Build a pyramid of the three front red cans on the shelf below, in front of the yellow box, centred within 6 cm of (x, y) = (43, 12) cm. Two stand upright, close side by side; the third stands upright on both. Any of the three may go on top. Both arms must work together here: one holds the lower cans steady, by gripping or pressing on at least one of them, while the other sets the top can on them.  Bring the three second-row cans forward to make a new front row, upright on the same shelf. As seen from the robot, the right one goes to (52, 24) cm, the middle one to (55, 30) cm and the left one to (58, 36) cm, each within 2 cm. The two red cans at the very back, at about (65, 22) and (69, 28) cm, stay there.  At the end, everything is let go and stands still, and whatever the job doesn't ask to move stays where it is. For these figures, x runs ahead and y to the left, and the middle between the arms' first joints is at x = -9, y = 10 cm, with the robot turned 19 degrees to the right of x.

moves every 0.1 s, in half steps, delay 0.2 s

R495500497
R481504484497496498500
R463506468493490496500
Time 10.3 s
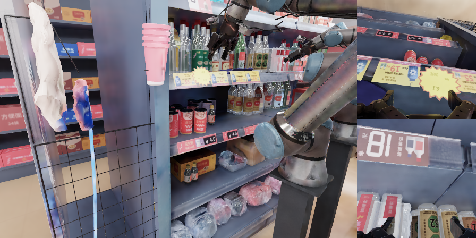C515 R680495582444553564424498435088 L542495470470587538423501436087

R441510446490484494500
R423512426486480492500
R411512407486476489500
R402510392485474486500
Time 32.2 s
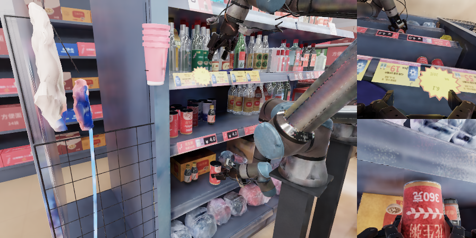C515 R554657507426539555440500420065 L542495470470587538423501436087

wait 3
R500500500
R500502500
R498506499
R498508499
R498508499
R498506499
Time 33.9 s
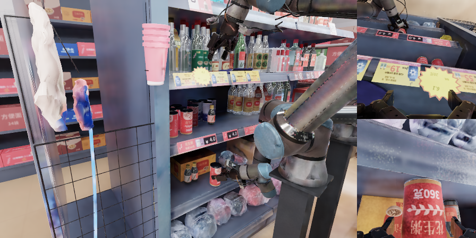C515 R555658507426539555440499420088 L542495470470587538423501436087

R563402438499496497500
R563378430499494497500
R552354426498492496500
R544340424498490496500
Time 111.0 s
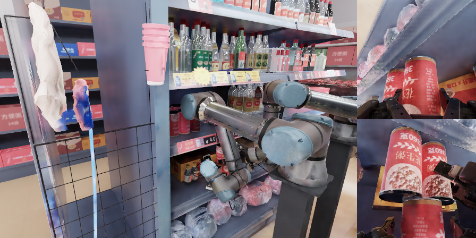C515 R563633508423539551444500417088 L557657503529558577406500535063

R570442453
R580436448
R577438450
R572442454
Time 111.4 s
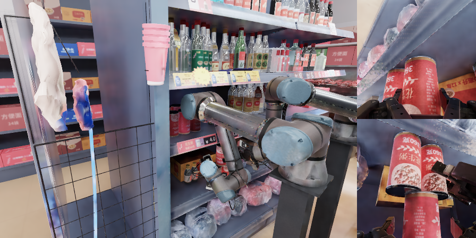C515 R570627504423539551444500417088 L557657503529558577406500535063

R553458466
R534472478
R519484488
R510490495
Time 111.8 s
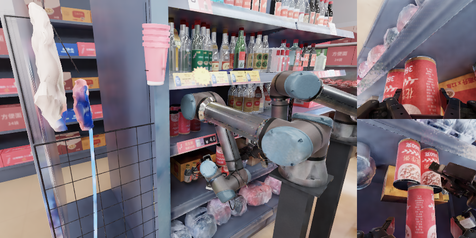C515 R578621499423539551444500417088 L557657503529558577406500535063

R504494498
R503496499
hold
hold
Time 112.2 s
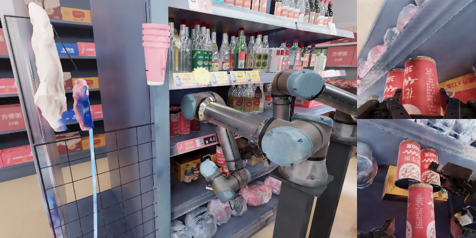C515 R579620498423539551444500417088 L557657503529558577406500535063

hold
hold
L500498500502500501525
L500498500502500501525
L500498500502500501525
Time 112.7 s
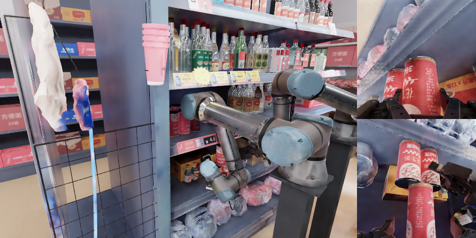C515 R579620498423539551444500417088 L557657503529558577406500535063

L500498500500500500525
L497492489504500498519
L493484477507500497500
L487474464509500496500
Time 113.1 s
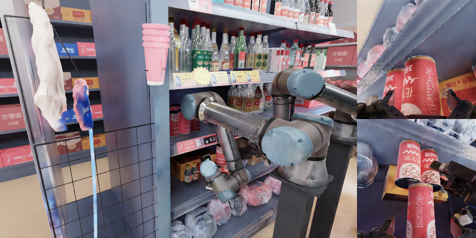C515 R579620498423539551444500417088 L557657503528557577406500535087

L482466452512500496500
L481462446513500494500
L479458445513500494500
L483466459512500496500
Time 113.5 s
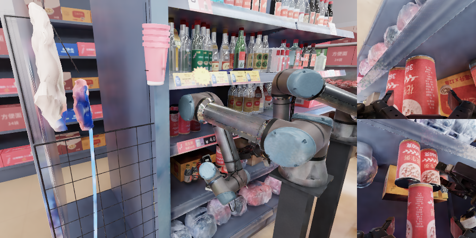C515 R579620498423539551444500417088 L556654499529554579406500535087

L489476472507500497500
L493486484
L495492492
L498496496
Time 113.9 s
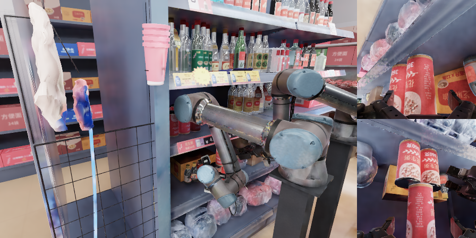C515 R579620498423539551444500417088 L554650494530550581406500535087

hold
hold
hold
hold
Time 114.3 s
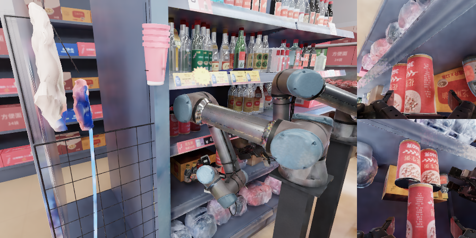C515 R579620498423539551444500417088 L554650493530550581406500535087

hold
hold
hold
hold
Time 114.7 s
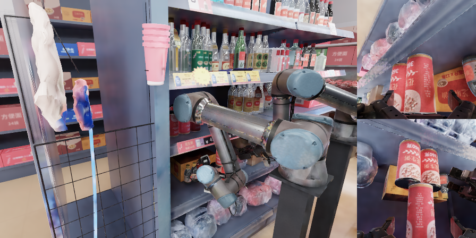C515 R579620498423539551444500417088 L554650493530550581406500535087

hold
hold
hold
hold
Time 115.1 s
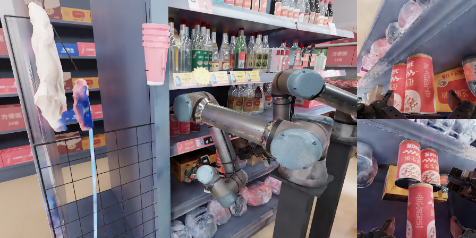C515 R579620498423539551444500417088 L554650493530550581406500535087

hold
hold
hold
hold
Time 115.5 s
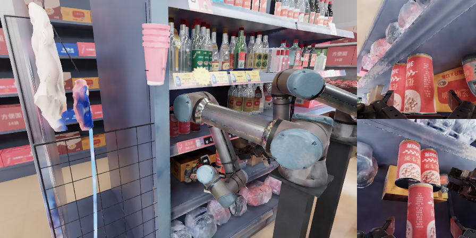C515 R579620498423539551444500417088 L554650493530550581406500535087

done
